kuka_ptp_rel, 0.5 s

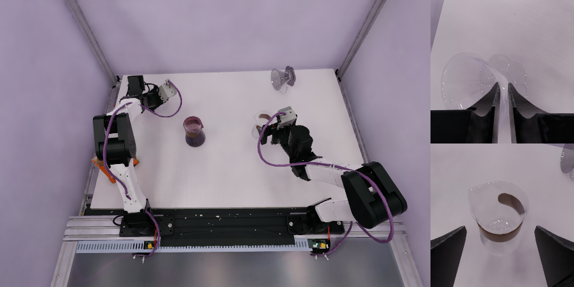R joints 22 76 21 45 1 0, 355 -166 127, 91 37 -18, 37 -93 0, 84. L joints 4 118 84 -11 28 63, 540 297 67, 63 -44 -63, -77 -44 -46, 9. Camera -171 23 939, 48 3 -87, -1 -100 -4

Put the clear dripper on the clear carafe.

R: PTP_REL {A1 -21.06, A2 8.13, A3 11.67, A4 -10.21, A5 -18.35, A6 -5.04}
R: GRIP(44.6)
L: PTP_REL {A1 -3.11, A2 -7.06, A3 7.80, A4 -14.93, A5 -0.83, A6 -0.63}
L: GRIP(0.0)
